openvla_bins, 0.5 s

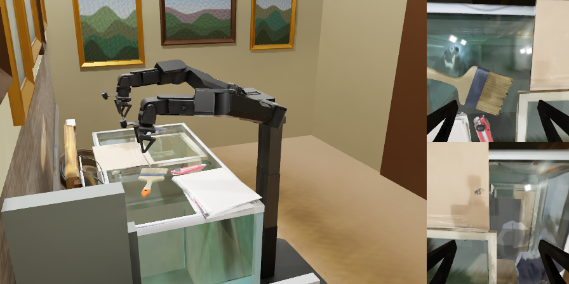R -468 -145 2036, -11 97 22, -37 -25 90, 99. L -297 14 1650, -23 92 32, -35 -38 86, 99. Base. Camera 714, 0 -94 -34

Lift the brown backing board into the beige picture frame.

114 168 109 111 120 139 253 93 137 165 135 128 139 253 128 128 128
